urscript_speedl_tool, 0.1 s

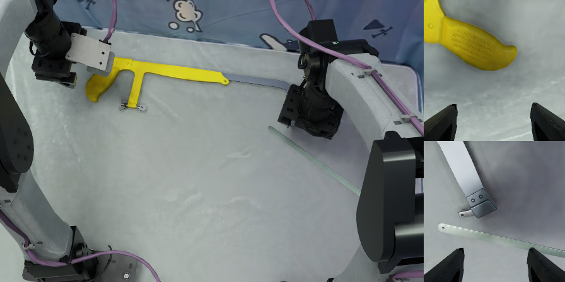R 178 745 251, -1 100 -6, 93 -2 -36, 49. L -272 708 356, 0 100 -3, -12 -3 -99, 57. Camera 800, 0 96 28, 100 0 0

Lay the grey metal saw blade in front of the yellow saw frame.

speedl(in_tool([-0.121, 0.081, 0.013, -0.02, -0.02, -1.58]), a=5) # right
rq_move(114) # right
speedl(in_tool([0.002, 0.003, 0.000, 0.01, 0.03, -0.02]), a=5) # left
rq_move(91) # left
